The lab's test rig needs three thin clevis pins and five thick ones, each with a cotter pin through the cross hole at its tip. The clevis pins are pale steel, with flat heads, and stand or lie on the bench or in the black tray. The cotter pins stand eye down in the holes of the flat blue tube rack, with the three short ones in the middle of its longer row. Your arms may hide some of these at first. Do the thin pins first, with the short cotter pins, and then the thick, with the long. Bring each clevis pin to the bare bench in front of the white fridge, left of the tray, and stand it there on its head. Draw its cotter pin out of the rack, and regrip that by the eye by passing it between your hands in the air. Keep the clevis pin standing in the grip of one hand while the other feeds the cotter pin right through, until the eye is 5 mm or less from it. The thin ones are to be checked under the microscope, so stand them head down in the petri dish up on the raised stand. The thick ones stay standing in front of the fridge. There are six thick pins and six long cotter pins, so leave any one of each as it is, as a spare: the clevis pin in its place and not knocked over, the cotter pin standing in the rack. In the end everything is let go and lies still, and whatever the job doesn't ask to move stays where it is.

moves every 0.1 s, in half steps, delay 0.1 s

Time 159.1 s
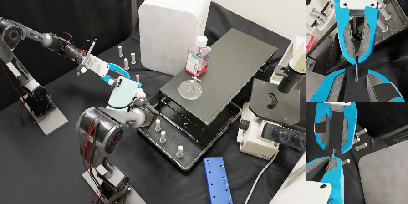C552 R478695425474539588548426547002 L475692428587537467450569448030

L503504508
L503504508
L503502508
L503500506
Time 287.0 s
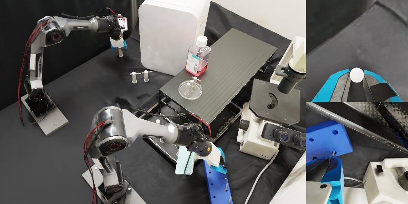C552 R572715337552585510524474594002 L454717511498584554600499505018

L501486496500502500482
L501472492500504500482
L502464473500514502490
L504456459500522502490
L508458440500532502490
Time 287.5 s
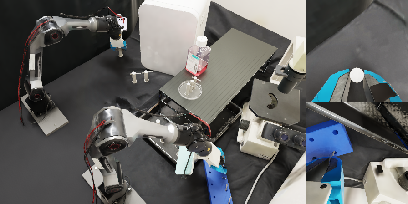C552 R572715337552585510523475594002 L454715508500585553600500500018

L512466428500540502490
L520474418502546500490
L526480413504550497490
L530482413503550495490
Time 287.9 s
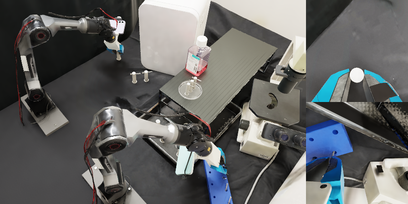C552 R572715337552585510523475594002 L453712495509585551598503478018

L530482413503550495490
L527482437501536496490
L527482435501534494490
L528482427501536494490
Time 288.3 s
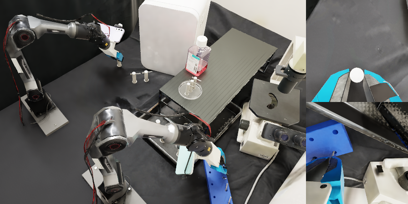C552 R572715337552585510523475594002 L456712484520586547590502457018

L525482434501534494490
L528482429499534494490
L531482423497536492490
L530482427497534492490
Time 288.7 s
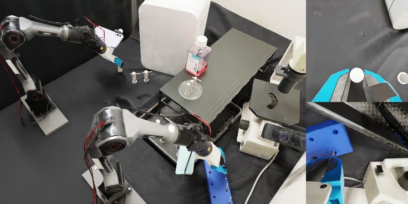C552 R572715337552585510523475594002 L458711472529586541581501442018

L533482422497536492490
L537482420497538494490
L535482432499532494490
L541482435499534492490
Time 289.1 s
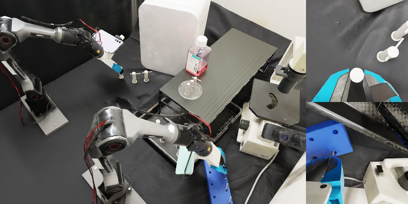C552 R572715337552585510523475594002 L461711461536587533569499428018

L545482435499536492490
L556482437501540492490
L560482443501540492490
L566482456503538492490
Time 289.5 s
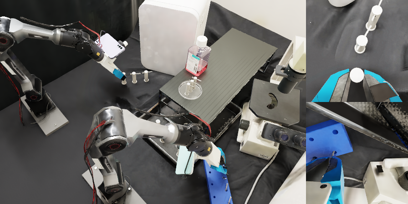C552 R572715337552585510523475594002 L466711453541588525556497417018

L570482466503536492490
L573482475505532491490
L572482481505530491490
L569486486505526489490
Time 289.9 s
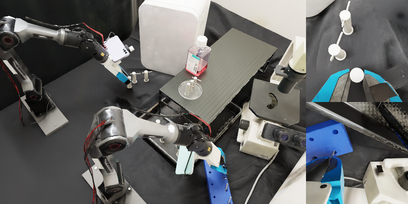C552 R572715337552585510523475594002 L474712447546587517538498407018

L565490487505524489490
L549486493503516490490
L544488496503512490490
L540490498503510490490
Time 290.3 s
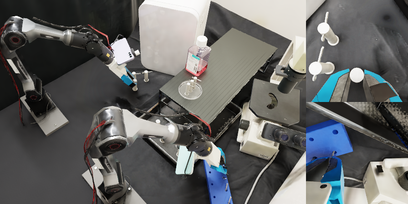C552 R572715337552585510523475594002 L480714445548587512527498404018

L540492500505508489490
L537492503505506489490
L533492501503504492490
L527494502503504492490
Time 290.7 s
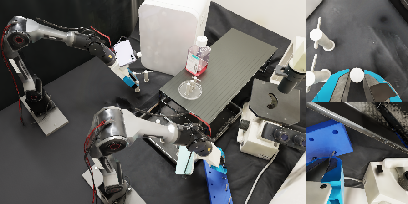C552 R572715337552585510523475594002 L483716445550586511523499403018

L522494501501504492490
L520496501501502492490
L516500500501502494490
L512500500
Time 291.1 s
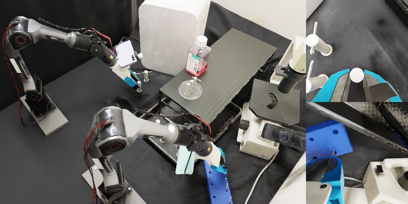C552 R572715337552585510523475594002 L485716444552585511522499402018

L510500501
L508500499
L506498499
L506500499
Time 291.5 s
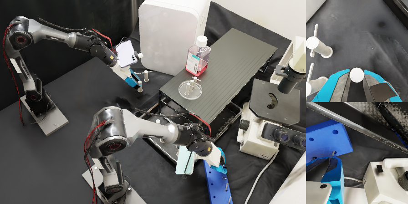C552 R572715337552585510523475594002 L486716445552584511522499402018

L506500499
L506498499
L504498497
L502500500
hold
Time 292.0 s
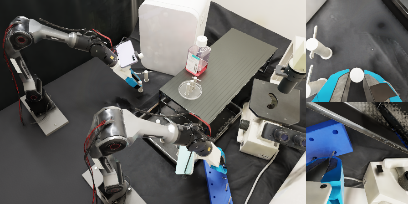C552 R572715337552585510523475594002 L486716445553584511521499402018

R502492500 L500500500500500500514
R502486500 L500500500500500500513
R502478500 L494490499500500500511
R502472500 L488480498
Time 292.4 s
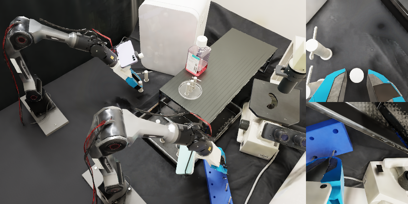C552 R572714337551586510523475594002 L487716445553584511521499402030

R502464500 L479464495
R502456502 L471450492
R502450502 L469444492
R502446502 L471442494
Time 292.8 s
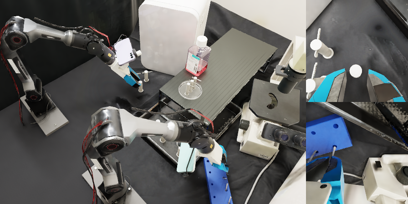C552 R572708337551585510523476594002 L484711443554584510521499402031

R500450502 L477446497
R498454502 L480452499
R498470500 L484468502
R498482500 L488482504
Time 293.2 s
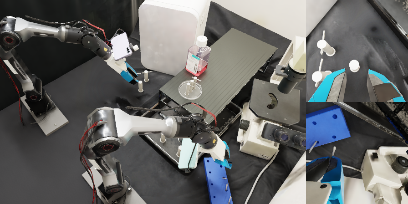C552 R573701337551585510523475594002 L482704442554584510520498402031

R498492502 L490490503
R498494500 L493490505
R500492500 L493490505
R500492502 L493490505
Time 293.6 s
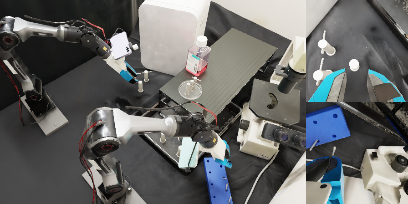C552 R573701337551585510523475594002 L482703443553584510520498402031

R500494502 L494492503
R500496500 L496494503
hold
hold
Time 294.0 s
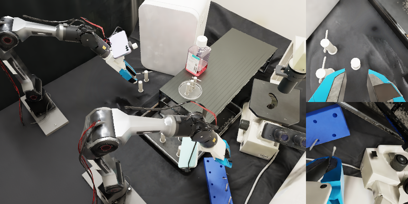C552 R573700337552585510523475594002 L481702443553584510521499402031

hold
hold
R489498510504504499498 L500500500504502499500
R478496517508508499498 L498500498508506499500
R457496535516514500498 L497498496514510496500
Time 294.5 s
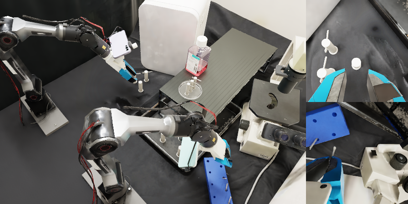C552 R572699338553584511525473593002 L481702444553584512521500402031

R440500549520516501498 L499500494518516495500
R433498554522518501498 L503500492521518493500
R433496556524518499498 L503500492523520491500
R437496554524516499498 L505498491523520491500
